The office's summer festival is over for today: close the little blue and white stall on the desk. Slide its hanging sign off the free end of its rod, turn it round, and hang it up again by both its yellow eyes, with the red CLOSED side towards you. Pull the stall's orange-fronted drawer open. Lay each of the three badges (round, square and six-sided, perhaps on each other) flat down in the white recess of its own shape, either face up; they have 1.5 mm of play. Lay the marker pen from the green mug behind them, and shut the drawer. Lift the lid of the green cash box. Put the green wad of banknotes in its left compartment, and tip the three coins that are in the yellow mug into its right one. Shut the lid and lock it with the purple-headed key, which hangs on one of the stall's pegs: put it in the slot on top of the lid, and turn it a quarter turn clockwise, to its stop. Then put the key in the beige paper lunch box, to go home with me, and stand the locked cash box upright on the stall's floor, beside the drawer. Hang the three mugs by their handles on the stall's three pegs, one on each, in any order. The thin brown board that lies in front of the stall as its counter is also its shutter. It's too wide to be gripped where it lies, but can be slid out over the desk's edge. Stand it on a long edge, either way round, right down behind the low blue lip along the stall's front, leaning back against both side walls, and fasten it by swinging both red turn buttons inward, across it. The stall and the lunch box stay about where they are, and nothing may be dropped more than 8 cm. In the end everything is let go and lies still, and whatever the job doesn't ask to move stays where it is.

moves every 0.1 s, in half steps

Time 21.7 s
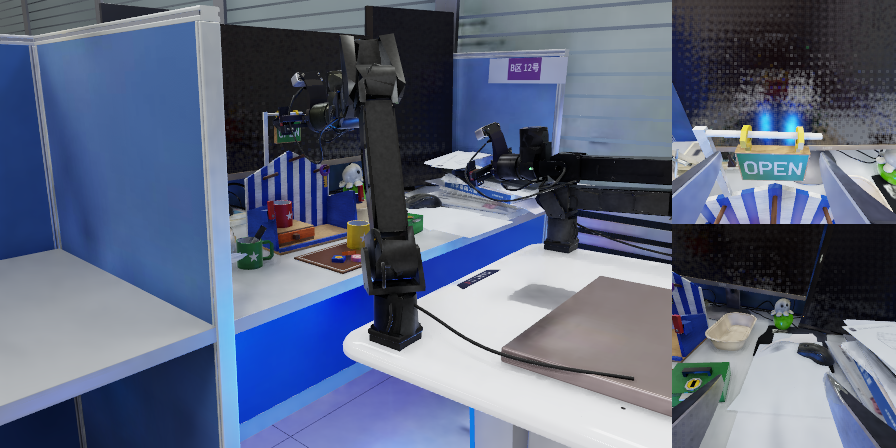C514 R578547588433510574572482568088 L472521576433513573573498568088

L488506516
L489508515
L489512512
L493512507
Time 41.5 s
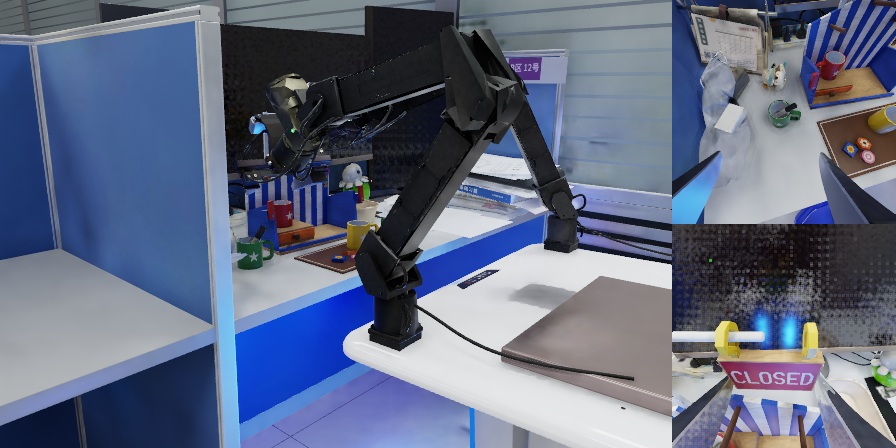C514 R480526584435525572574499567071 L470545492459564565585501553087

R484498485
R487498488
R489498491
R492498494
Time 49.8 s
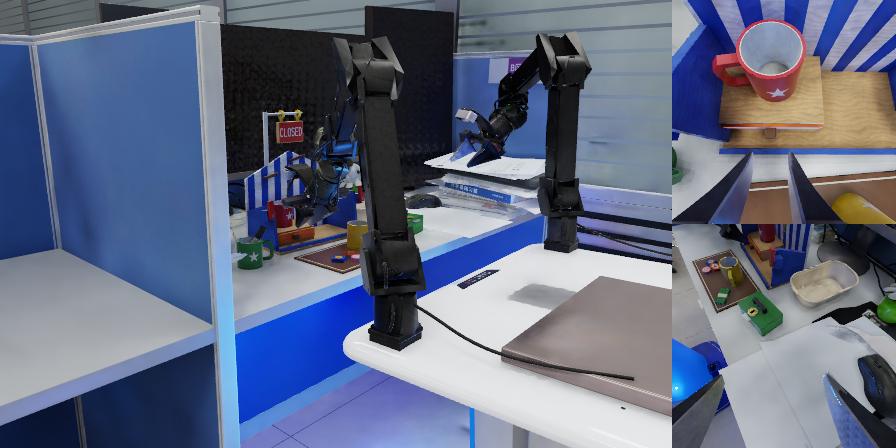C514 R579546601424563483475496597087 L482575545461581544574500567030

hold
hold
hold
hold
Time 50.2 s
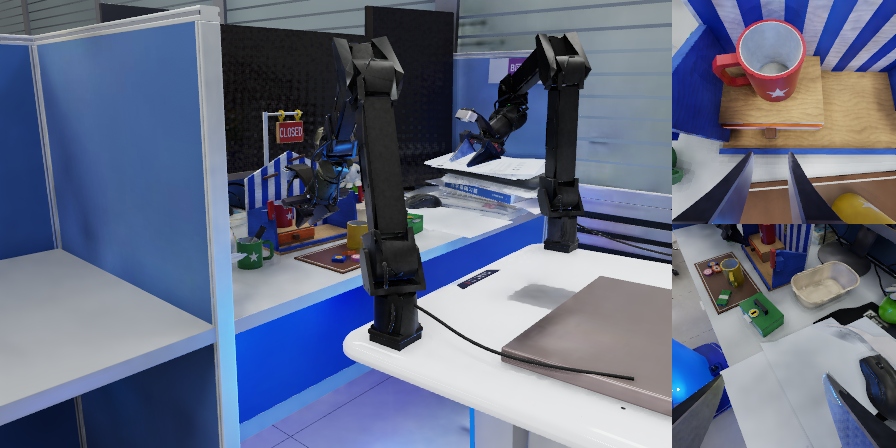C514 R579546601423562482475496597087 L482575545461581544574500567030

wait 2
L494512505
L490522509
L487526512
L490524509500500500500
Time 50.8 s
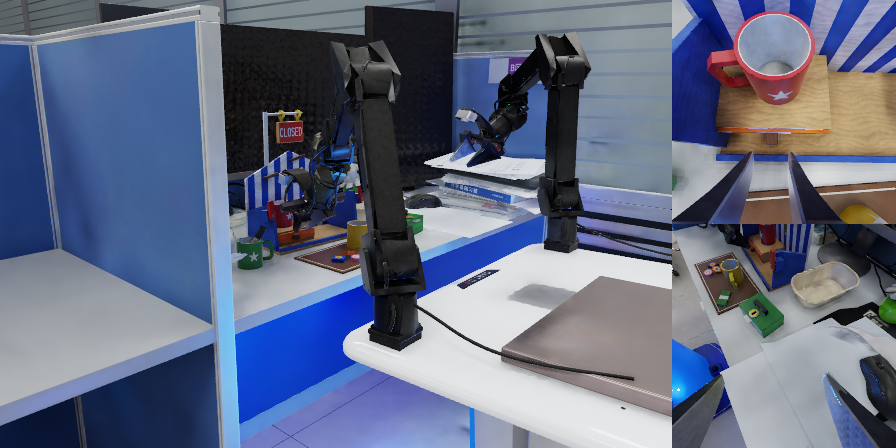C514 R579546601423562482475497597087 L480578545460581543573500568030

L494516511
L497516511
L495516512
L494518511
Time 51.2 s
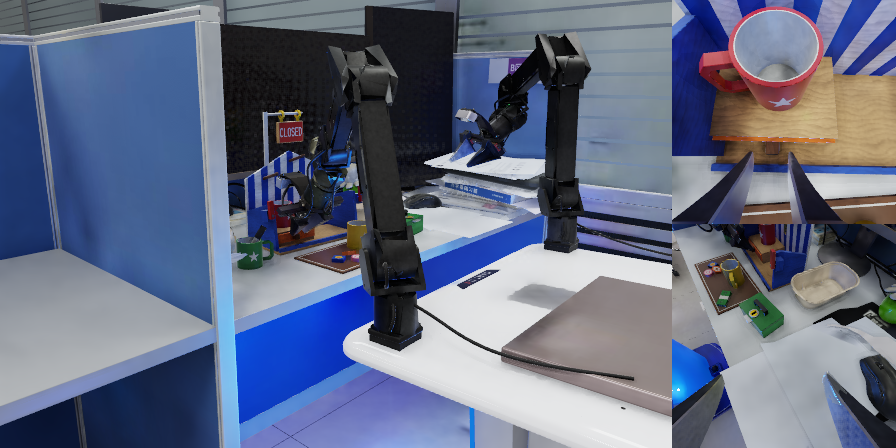C514 R579546601423562482475497597087 L479580547459581543573500569030

L495518510
L500512508
L502506506
L504504504
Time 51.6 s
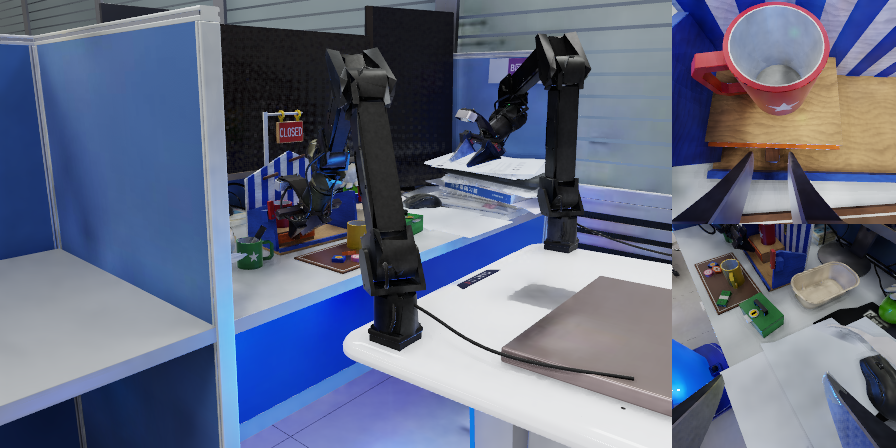C514 R579546601423562482475497597087 L478582548459580543573500569030

L503506503
L503504503
L503504503
L503504503
L501504501
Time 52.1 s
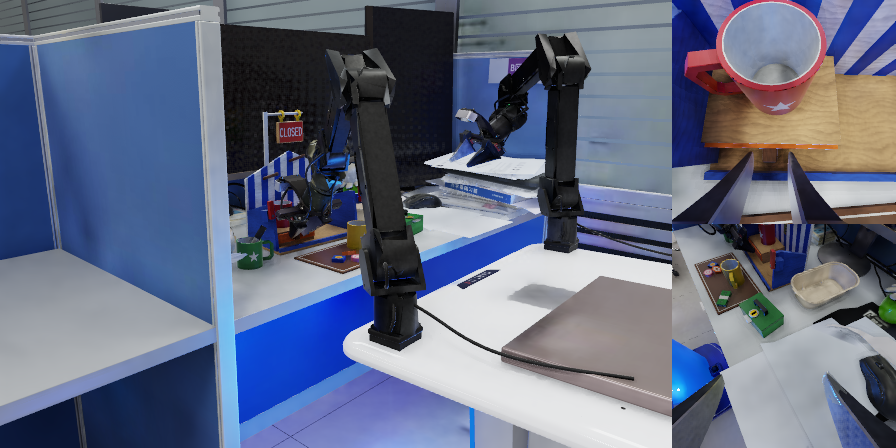C514 R579546601423562482475497597087 L478582548460581544573500568030

hold
hold
L500500500500500500469
L500500500500500500469
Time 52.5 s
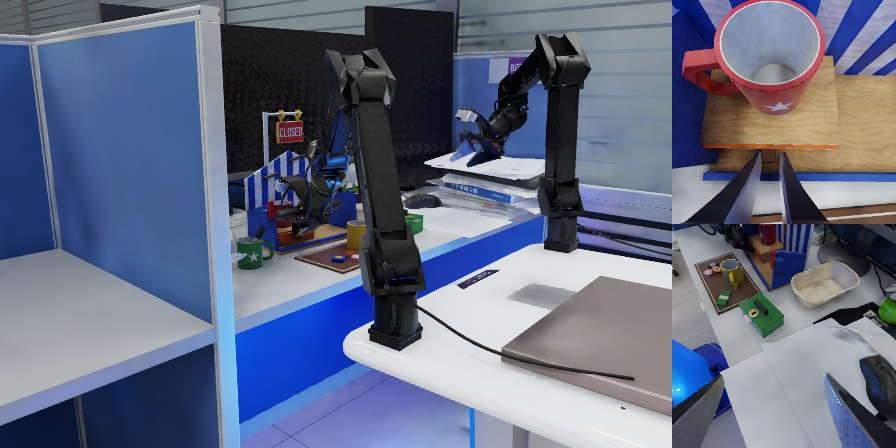C514 R579546601423562482475497597087 L478582548460581544573500568015

L500500500500500500483
L500500500500500500488
L500500500500500500488
L500500500500500500488
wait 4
L514502485
L527502470
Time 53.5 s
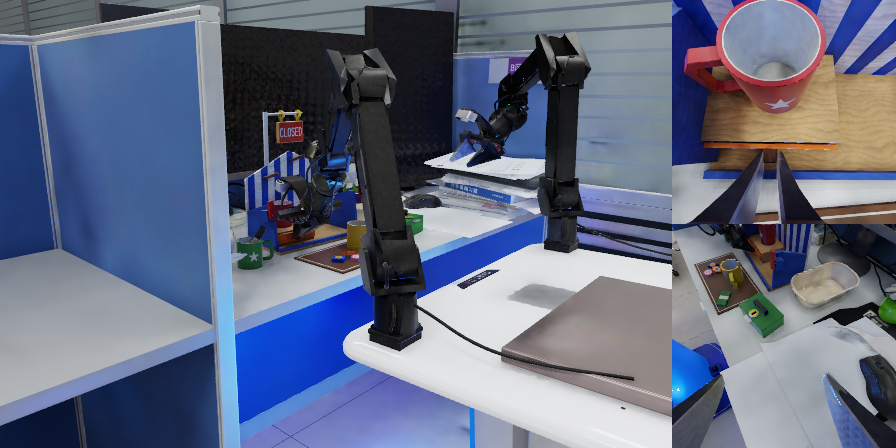C514 R579546601423562482475497597087 L479582547460580544573499568012

L536502460
L538502458
L536502462
L530502468
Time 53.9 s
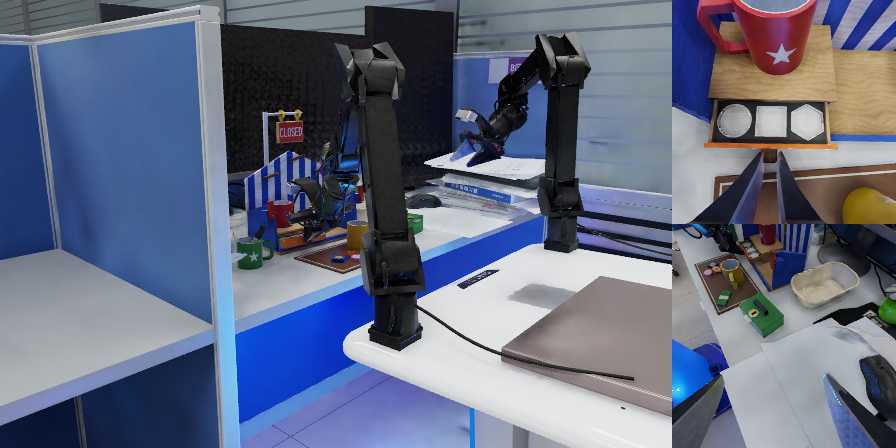C514 R579546601423562482475497597087 L485582540460580544573499568012

L526502472
L517502483
L514502485
L515502484
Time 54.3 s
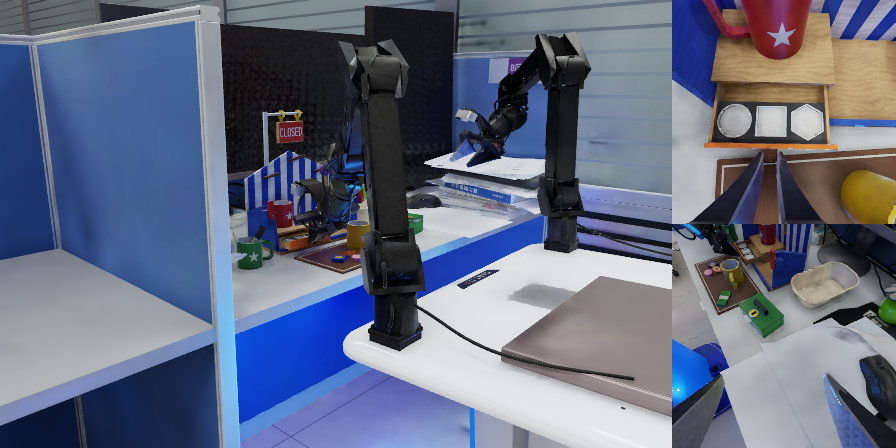C514 R579546601423562482475497597087 L488582537460580544573499568012

L517502483
L515502484
L515502484
L515502484
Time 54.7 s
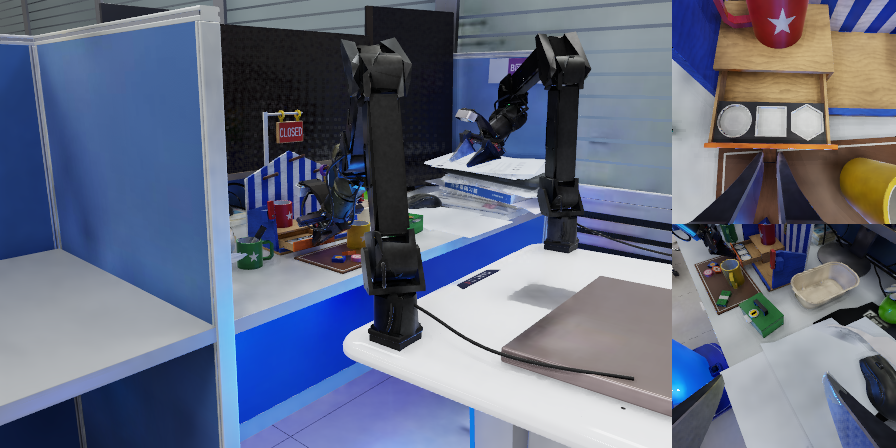C514 R579546601423562482475497597087 L490582535460580544573499568012

L512502487
L508502491
L505502493
L503502495
L503502495
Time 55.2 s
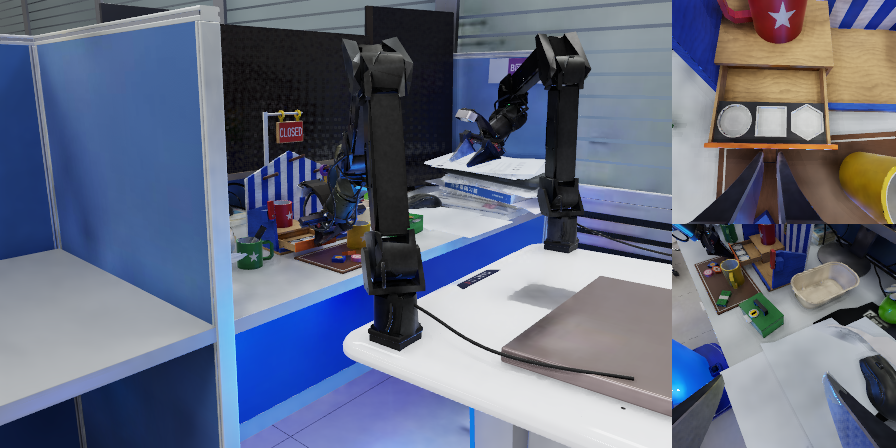C514 R579546601423562482475497597087 L491582534460580544573499568012

L504502496
L503502497
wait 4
L501502499499500499526
L501502499499500499526
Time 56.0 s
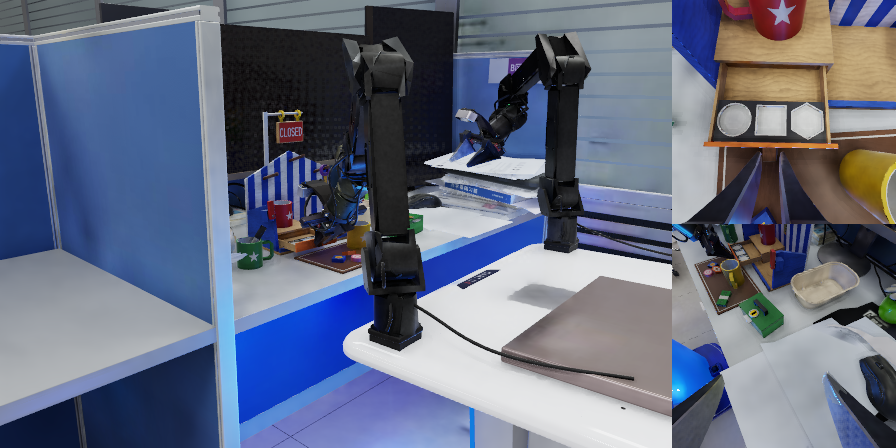C514 R579546601423562482475497597087 L492582534460581543574500568025

L500502500500500500521
L494496502
L496496504
L494496502
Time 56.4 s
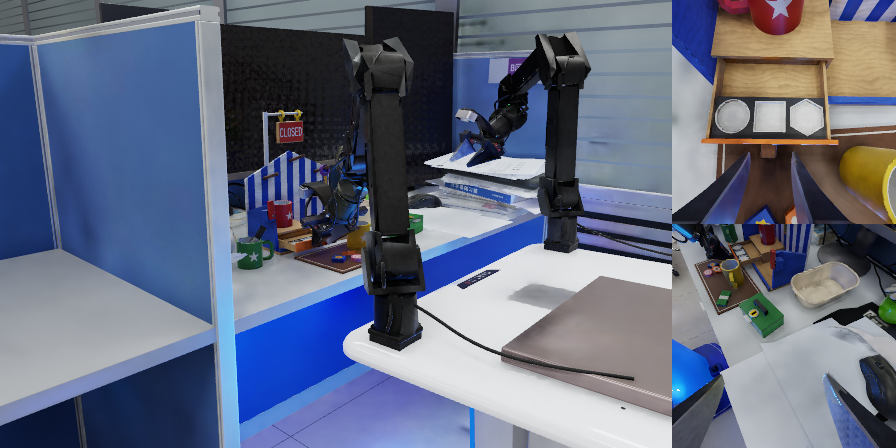C514 R579546601423562482475497597087 L492583533461581543574500567037

L494496502
L500474500496498498500
L507452496492498497500
L523458490479496489500
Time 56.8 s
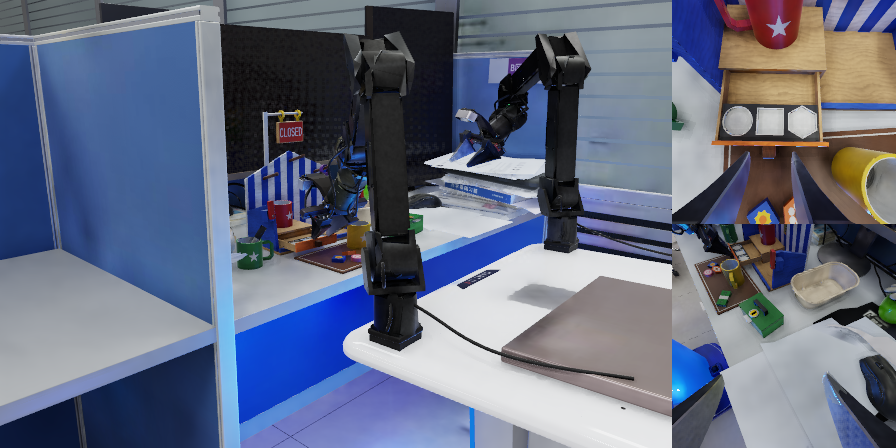C514 R579546601423562482475497597087 L492577534461582541573501568037

L538482482468492483500
L547504474460492476500
L550512469456492475500
L547508472460492476500
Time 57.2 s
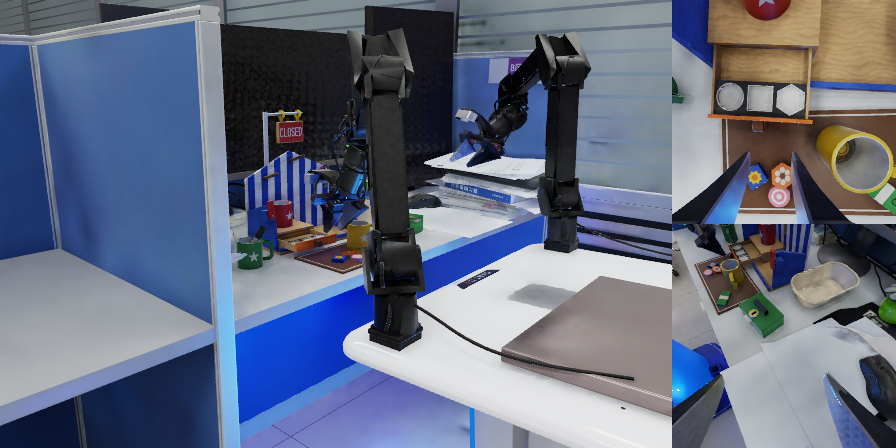C514 R579546601423562482475497597087 L499575533469592524571506570037

L541506474466492480500
L533506476473494484500
L521504481481496490500
L518502484484498491500
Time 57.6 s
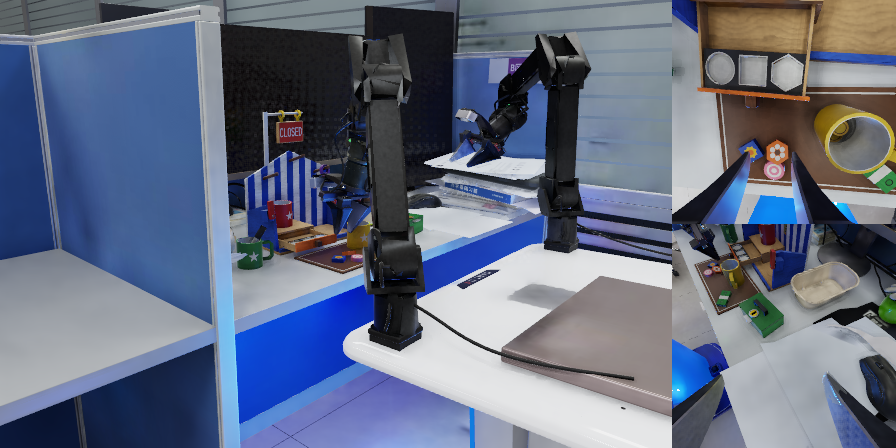C514 R579546601423562482475497597087 L504575530477597507569511572037

L521502487484498491500
L522502486484498491500
L524504484481496490500
L522502486481496490500
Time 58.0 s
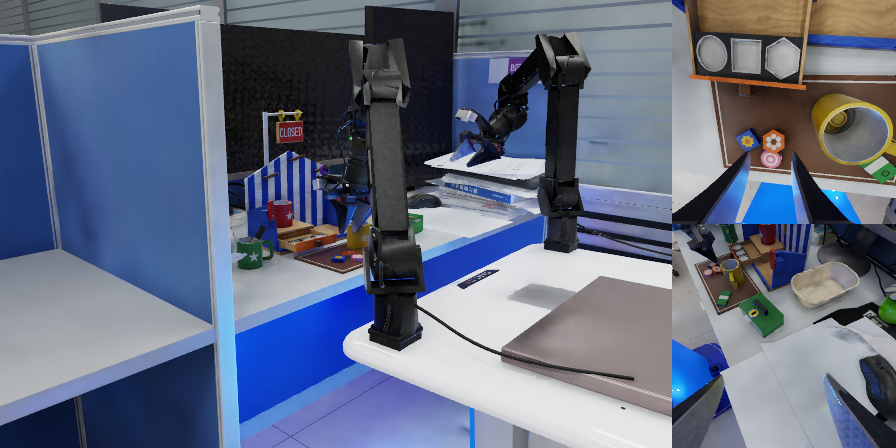C514 R579546601423562482475497597087 L507574530482598499568513572037

L516502485485498492500
L512502487490498495500
L508500491495500497500
L506502492
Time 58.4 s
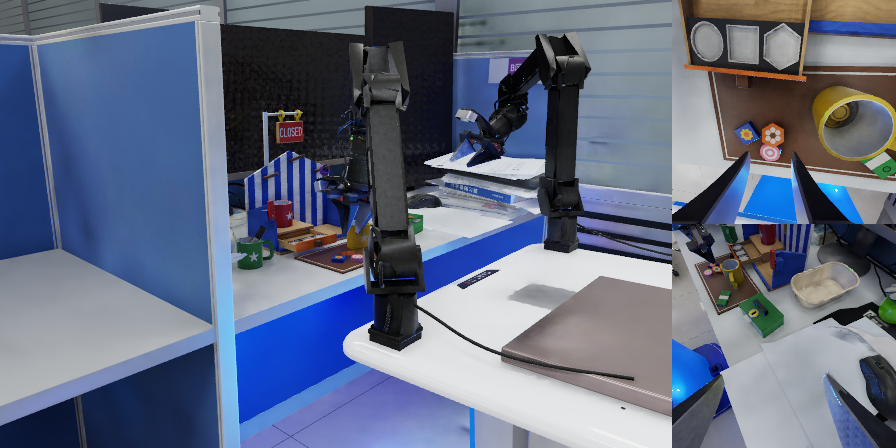C514 R579546601423562482475497597087 L508574529484599495568515572037

L505502493
L505502493
L503500495
hold
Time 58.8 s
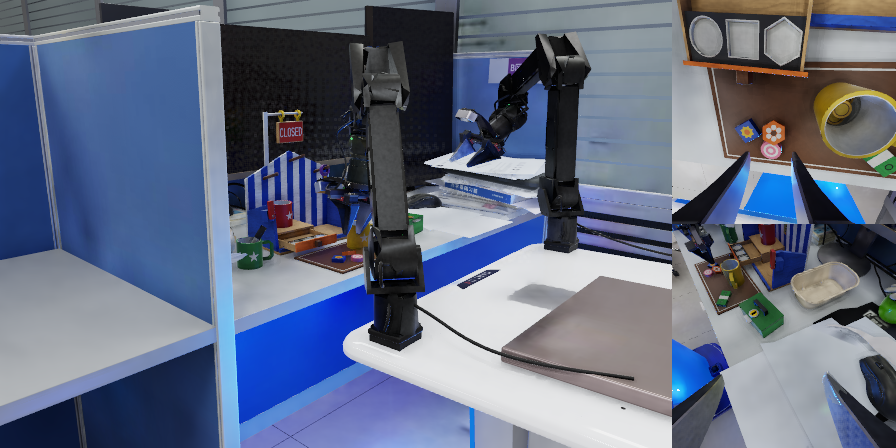C514 R579546601423562482475497597087 L509574528484599494568515572037

hold
hold
hold
L497516500501496499500
L496530498504494499500
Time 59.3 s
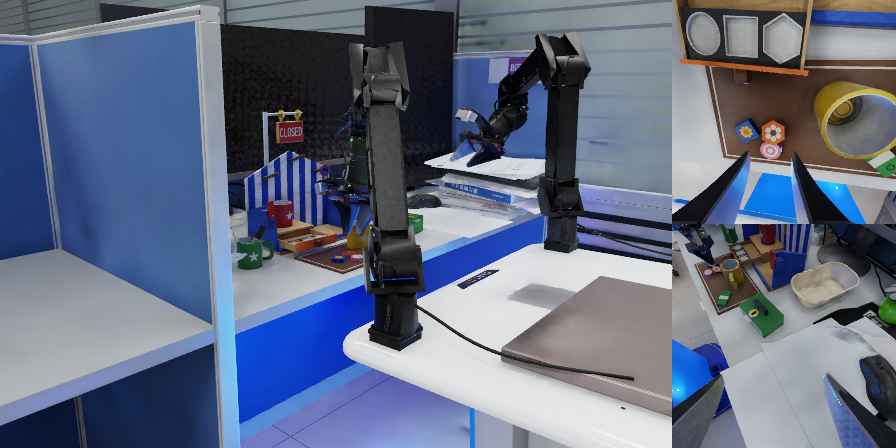C514 R579546601423562482475497597087 L509576528485599493568515572037

L494534500504494499500
L494526502503496500500
L493518504
L494520500503496500500
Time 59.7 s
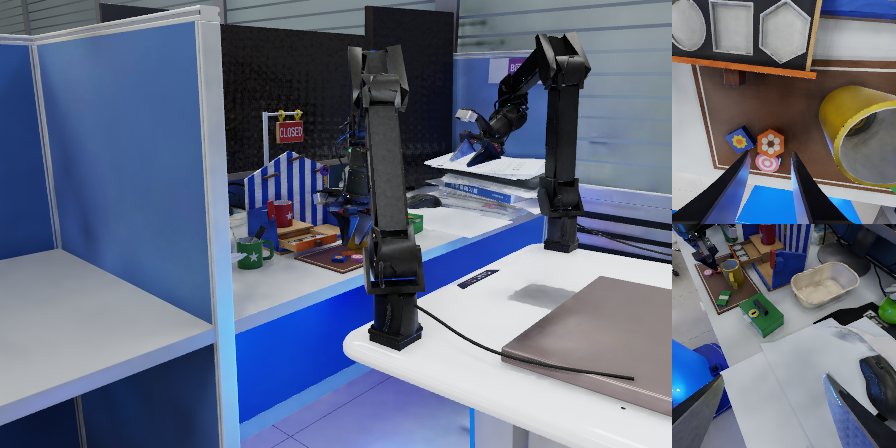C514 R579546601423562482475497597087 L508581527485599494567514573037

L494514500
L496512501
L494512502
L496516501
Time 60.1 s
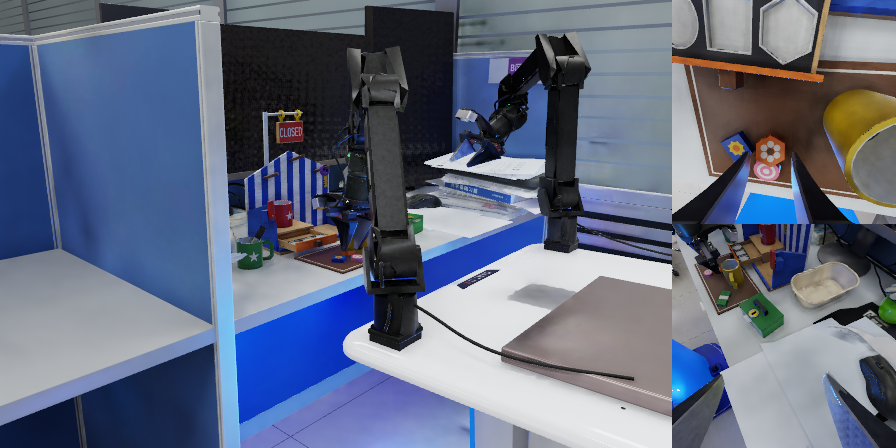C514 R579546601423562482475497597087 L508583527485599495566514574037

L496514501
L497508500
L497502500
hold
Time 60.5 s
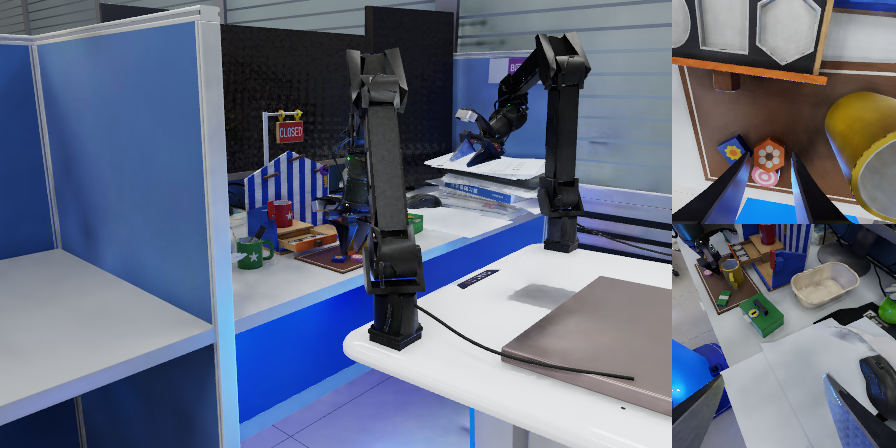C514 R579546601423562482475497597087 L508584527485599495566513574037

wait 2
L497500500500500500495
L499500501500500500495
L499500501500500500490
L500500500500500500490
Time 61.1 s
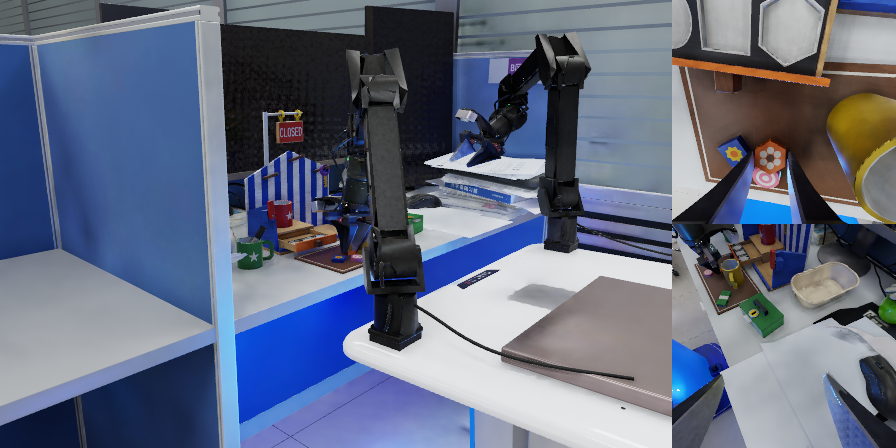C514 R579546601423562482475497597087 L508585527485599495565513574028

L500500500500500500490
L500500500500500500490
L500500500500500500495
L500500500500500500495
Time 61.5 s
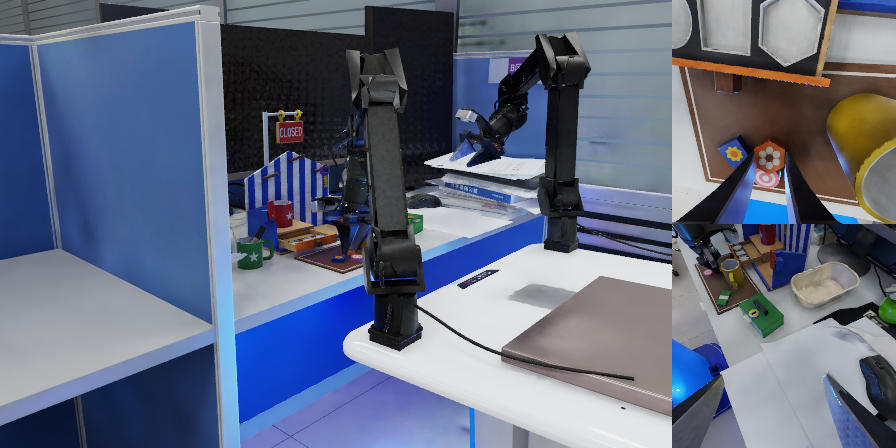C514 R579546601423562482475497597087 L508585527485599495565513574025

L500500500500500500495
L500500500500500500505
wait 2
L495470507504502502500
L489440512505502503500
L473434530514506506500
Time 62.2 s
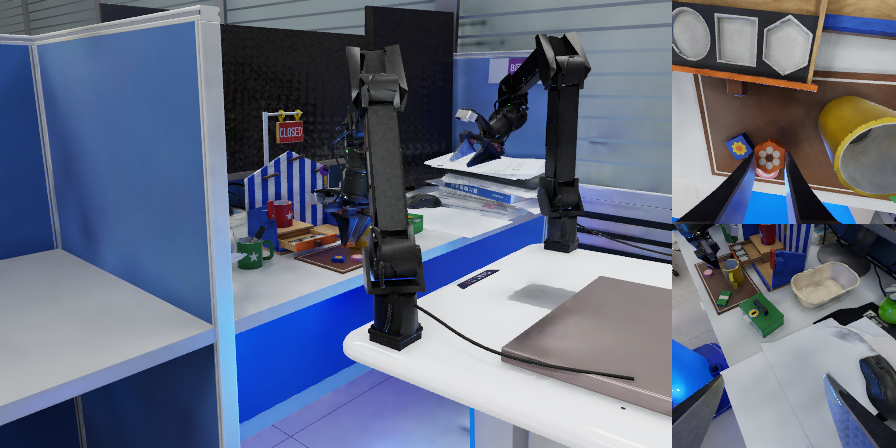C514 R579546601423562482475497597087 L507579530485599498566511575025

L459444542519510510500
L455460546522510513500
L453474552525510513500
L457484554526510511500
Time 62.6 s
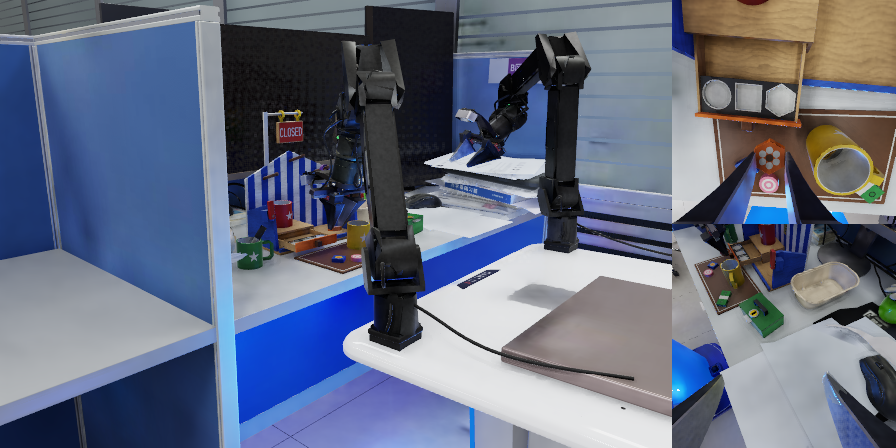C514 R579546601423562482475497597087 L499574538480597512569505572025

L459492550523510511500
L468496536518508508500
L479504527512506508500
L485512519508504506500
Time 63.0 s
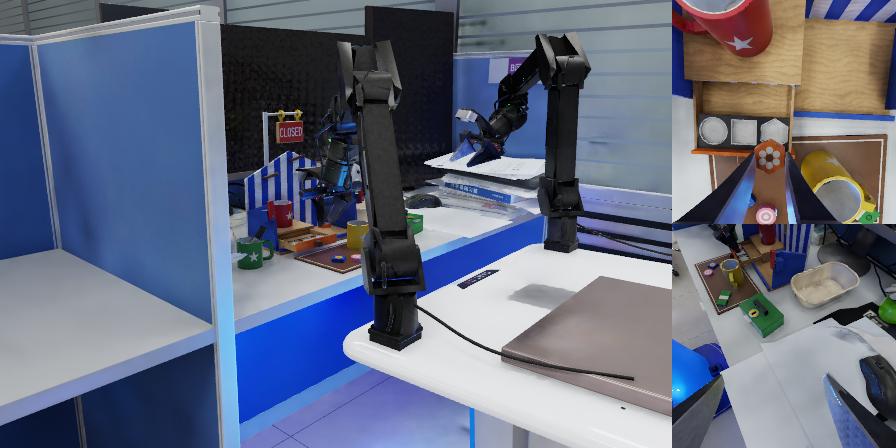C514 R579546601423562482475497597087 L494574544478595522572501570025

L488516516508504506500
L488516513507502505500
L491510511504502504500
L494508508
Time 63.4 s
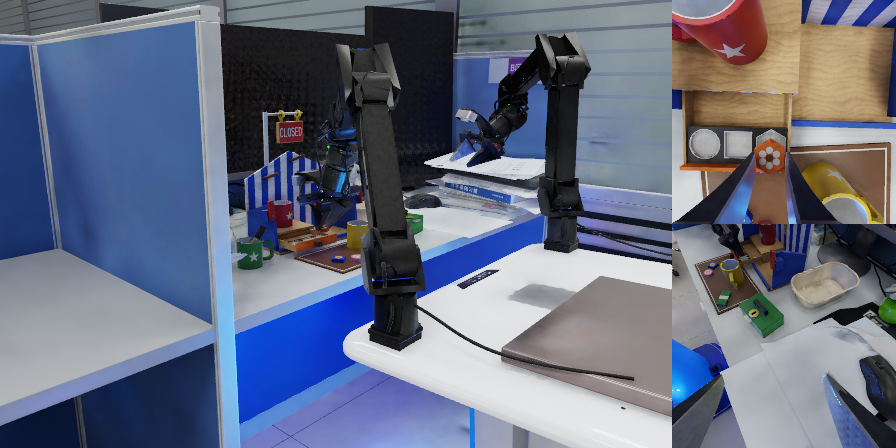C514 R579546601423562482475497597087 L493577545477594525573500569025

L496512504
L494516502
L494514502
L494508502
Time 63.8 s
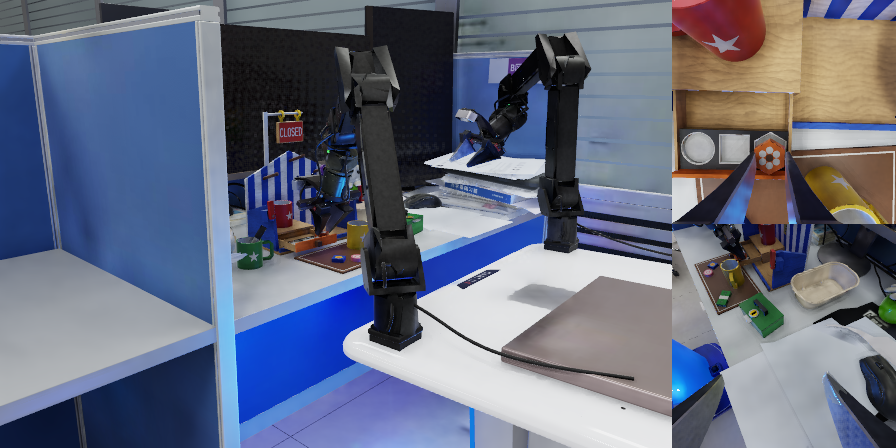C514 R579546601423562482475497597087 L493580545477594525573500568026

L496502504
L496500504
L497500503
L497498503
L497498503
hold
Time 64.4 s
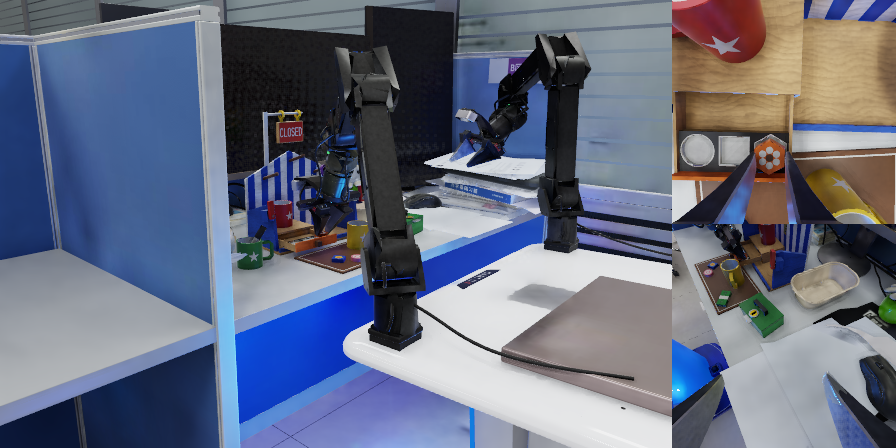C514 R579546601423562482475497597087 L492580546476594525573500569026

hold
hold
hold
hold
L500500500500500500514
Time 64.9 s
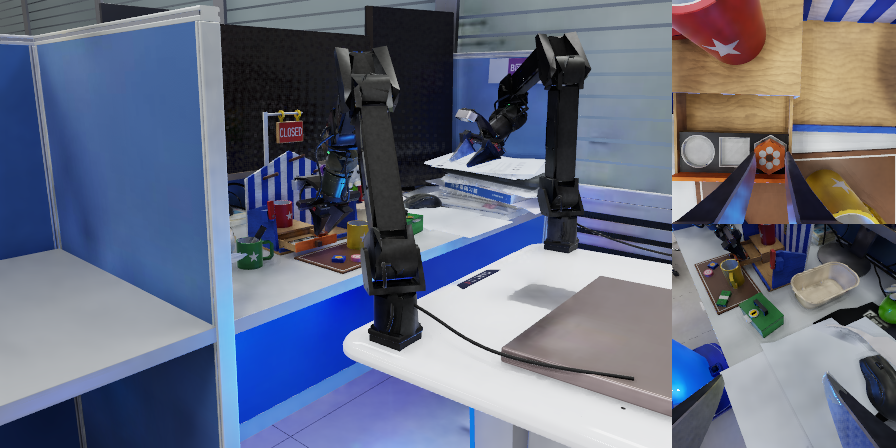C514 R579546601423562482475497597087 L492580546476594525573500568027

L500500500500500500507
hold
hold
hold
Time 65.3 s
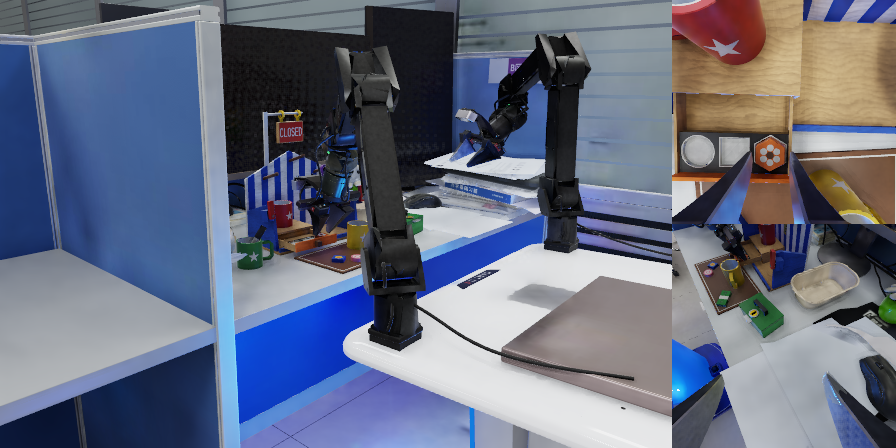C514 R579546601423562482475497597087 L492580546476594525573500568033

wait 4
L503480492500494500500
L508458482501488499500
L518464460501474499500
L526482445503462500500
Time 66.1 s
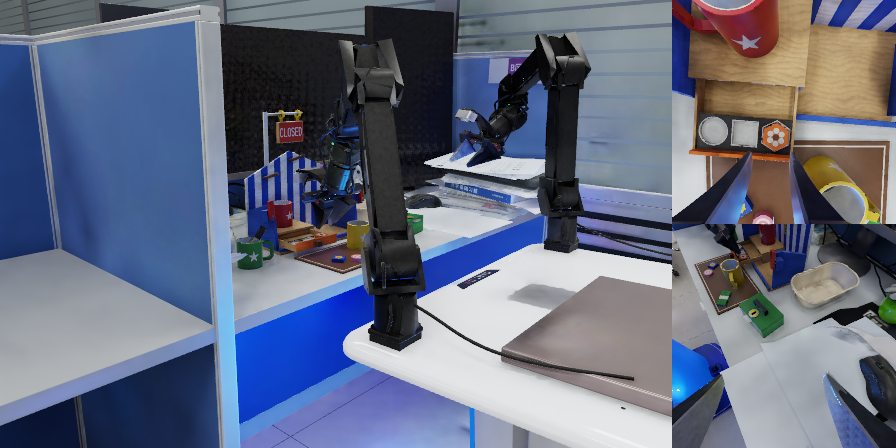C514 R579546601423562482475497597087 L495575542473593524567500575033

L532504434500454500500
L532506434501452499500
L526502439501454499500
L520500447501458499500
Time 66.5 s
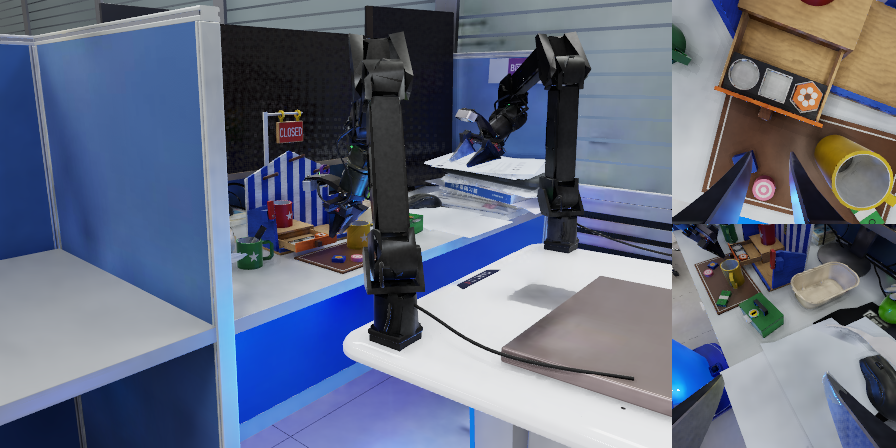C514 R579546601423562482475497597087 L501577530468593516545501589033

L517502456500466500500
L509498474501478501500
L507498478501482501500
L506498476500482500500
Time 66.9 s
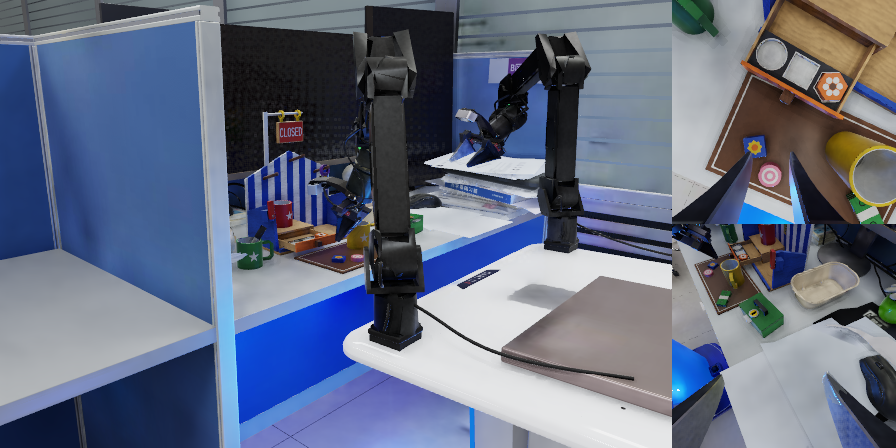C514 R579546601423562482475497597087 L504577526466593512533500595033

L507500475500484500500
L507498478500486500500
L505498479499488501500
L505498479499488501500
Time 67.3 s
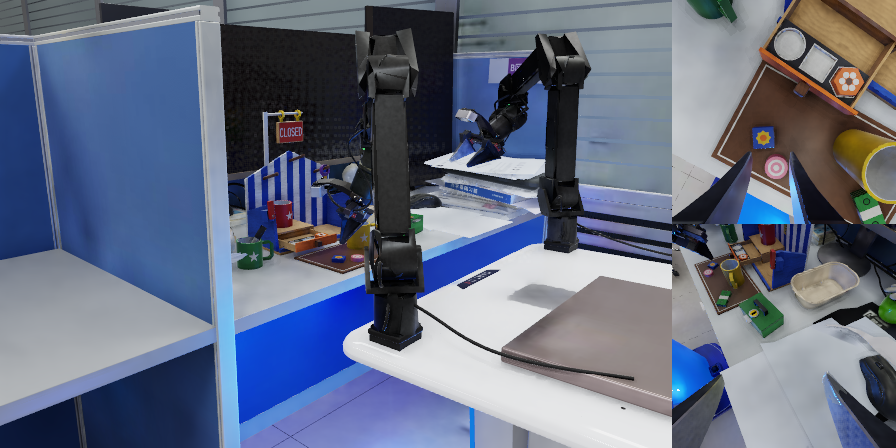C514 R579546601423562482475497597087 L505577523465593509526500597033

L505498479499488501500
L504498483499488501500
L501498489499492501500
L498498491
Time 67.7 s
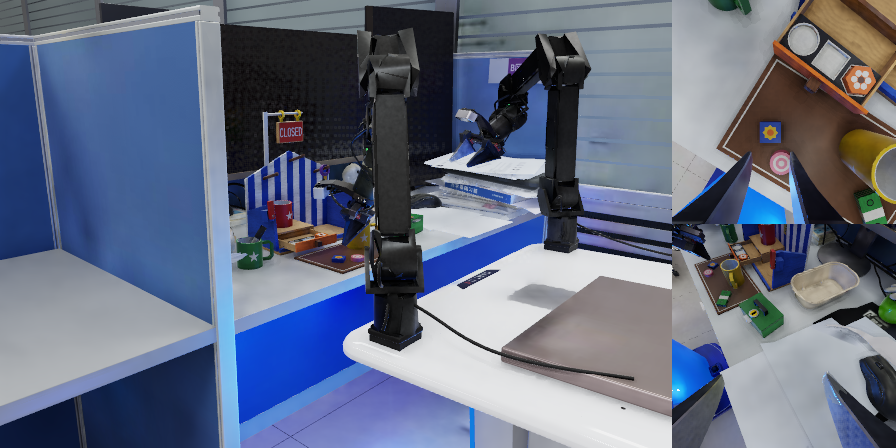C514 R579546601423562482475497597087 L506577521465593508521500598033

L498498494
L498498494
L498498494
L498498494
L498498494
L499498496
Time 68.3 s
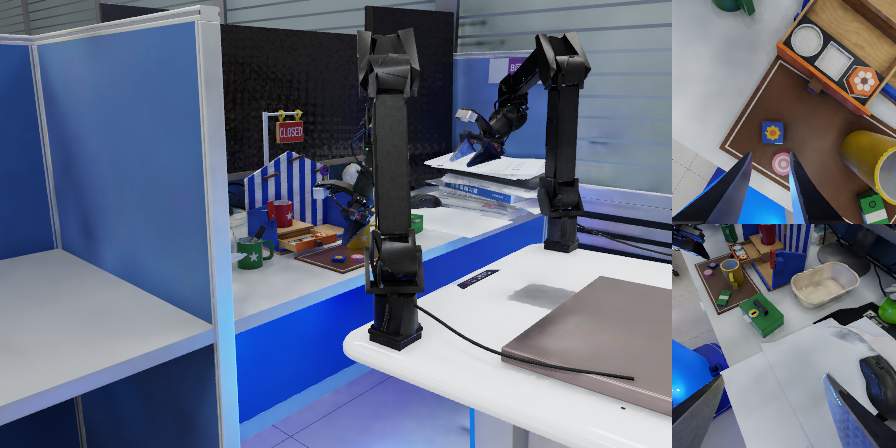C514 R579546601423562482475497597087 L506577520464593507520501598033

hold
hold
hold
L494514502500500500504
L489526502
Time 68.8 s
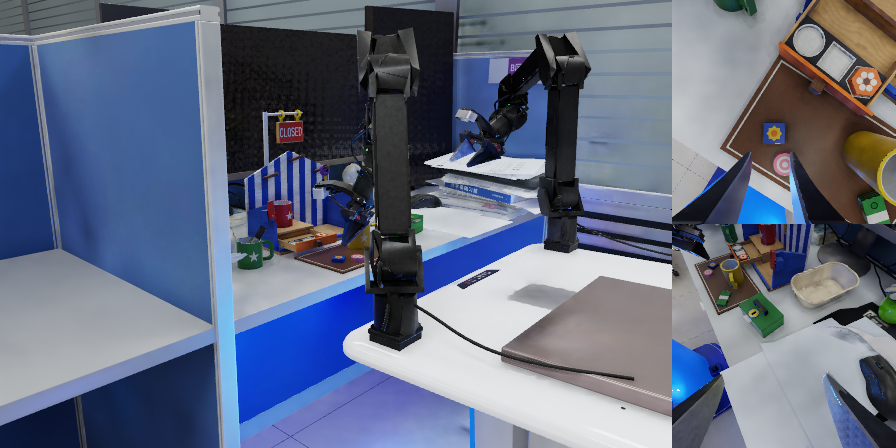C514 R579546601423562482475497597087 L506578520464593507519501598034

L488530505
L490528506
L493524507
L494520505
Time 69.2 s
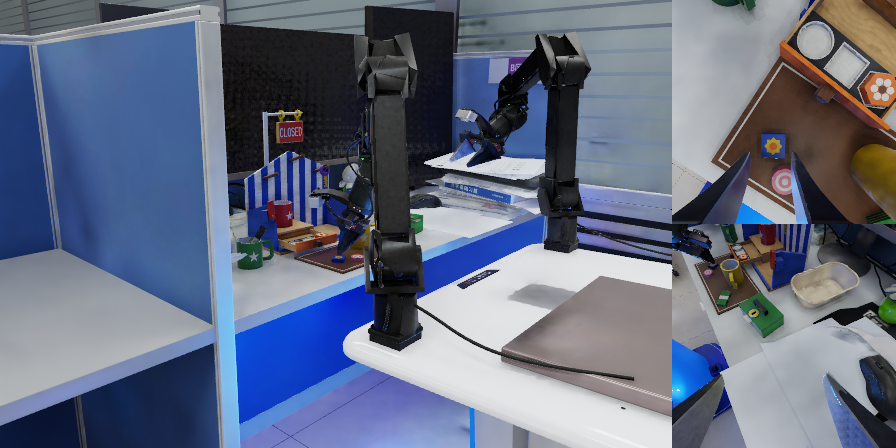C514 R579546601423562482475497597087 L504582520464593507518500598036

L497514503
L497516503
L496518504
L496520504
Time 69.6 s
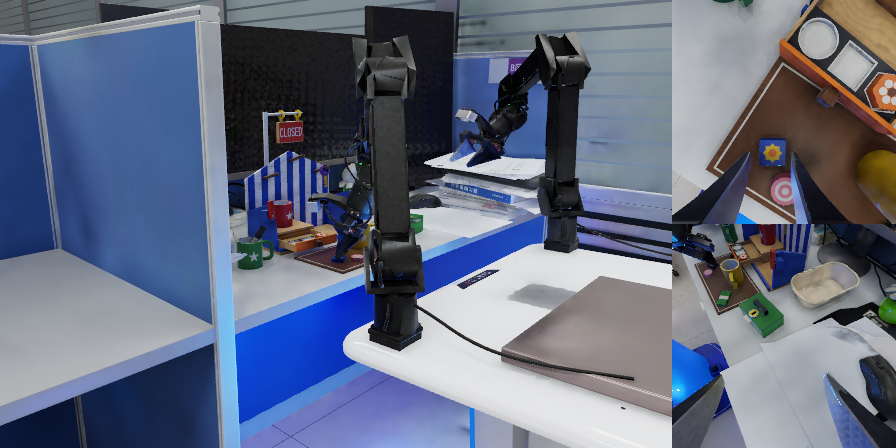C514 R579546601423562482475497597087 L503584521464593507518500598036

L497516503
L499510501
L500506503
L500506503
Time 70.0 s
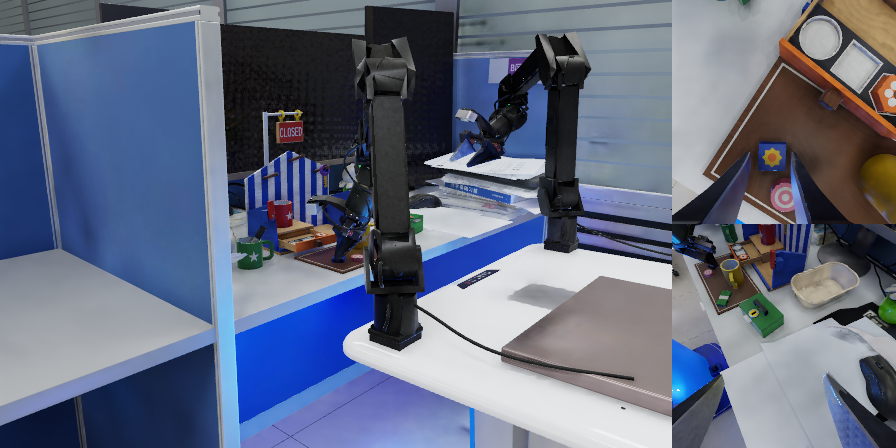C514 R579546601423562482475497597087 L502585520464593507519500598036

L501506501
L501506501
L501504501
hold
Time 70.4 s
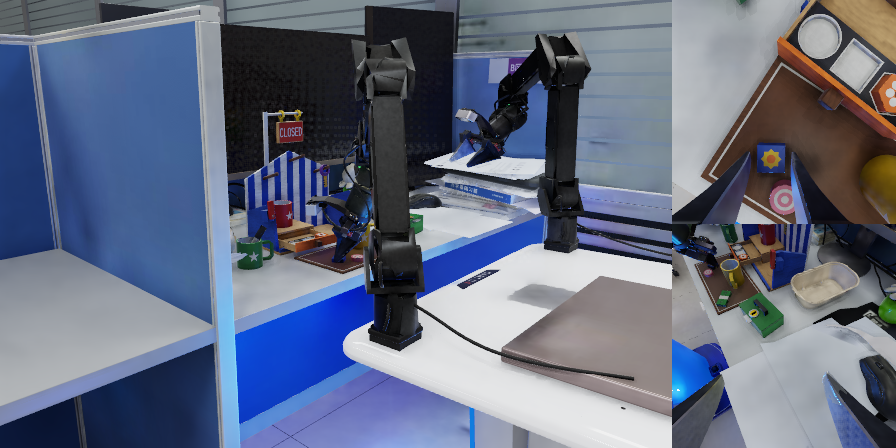C514 R579546601423562482475497597087 L502586521464593507519500598036

hold
L501500501501500499495
L501500501501500499495
L500500500500500500490
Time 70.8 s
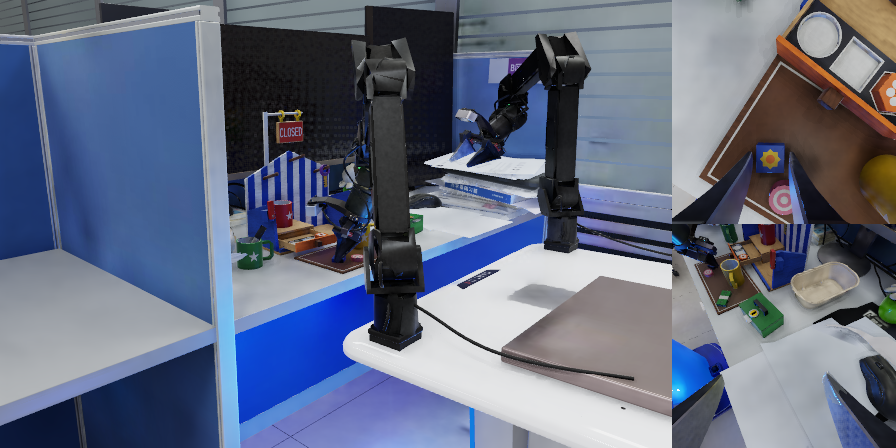C514 R579546601423562482475497597087 L502586521464593507519500598031

L501500499500500500490
L500500500500500500490
L500500500500500500490
L500500500500500500490
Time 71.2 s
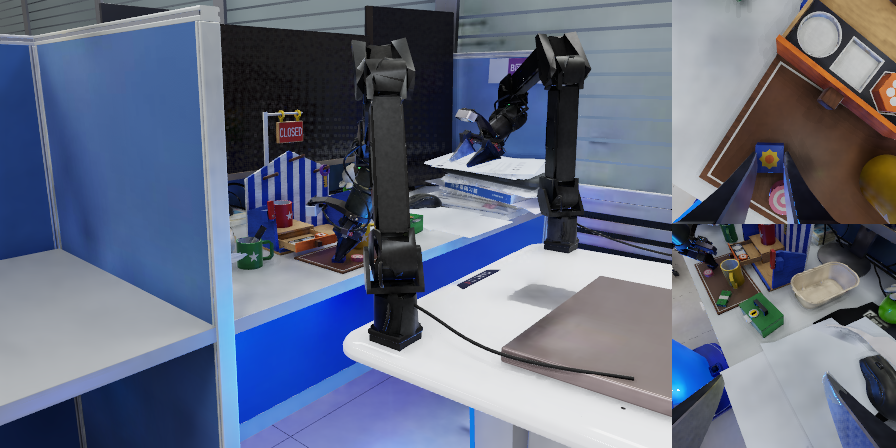C514 R579546601423562482475497597087 L502586521464593507519500598023

L500500500500500500495
L500500500500500500495
L500500500500500500495
L500500500500500500505
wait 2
L496470504500504500500
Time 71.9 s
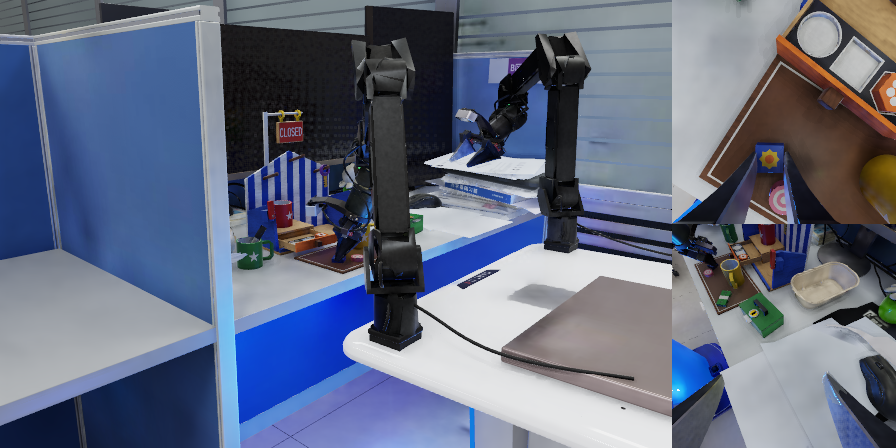C514 R579546601423562482475497597087 L502586521464593507519500598024

L492442509500510500500
L479436527501524501500
L468448536500534503500
L465464542499542501500
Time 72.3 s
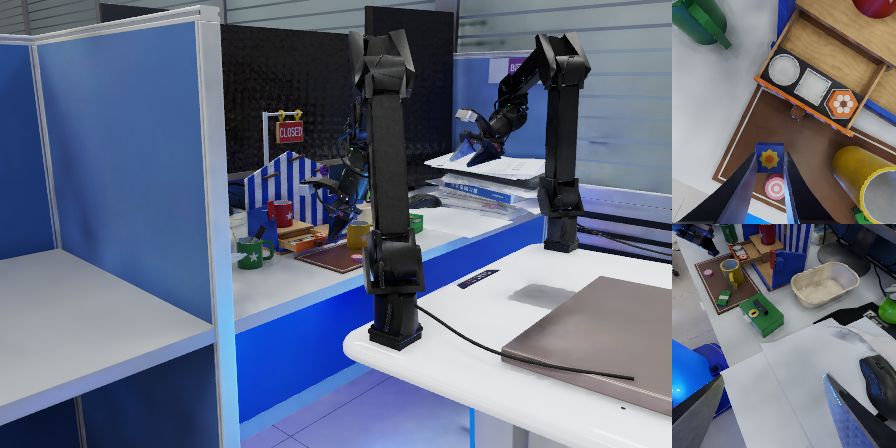C514 R579546601423562482475497597087 L498576526465593513533500594024

L463470543499544501500
L466482546500546503500
L467490548500546503500
L467498548501544501500
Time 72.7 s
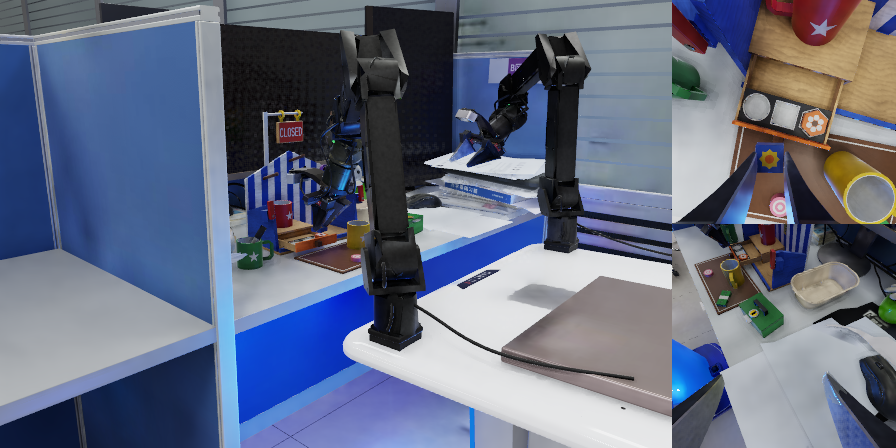C514 R579546601423562482475497597087 L491573533469593521557501582024

L470500545501538501500
L478502536501530501500
L487508528501522501500
L492512521503516500500
